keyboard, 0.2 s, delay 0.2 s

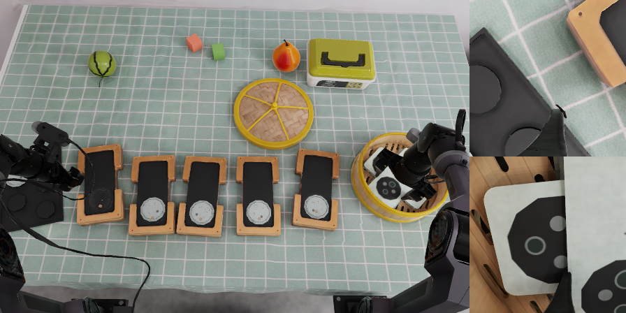R 393 831 297, -1 100 -1, 67 0 -74, 73. L -399 810 314, 11 97 24, 89 1 -45, 71. Camera 872, 1 91 40, 100 -1 0

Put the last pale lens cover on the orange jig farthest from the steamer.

R> a1 x11 L> a28 f2 w3 q1
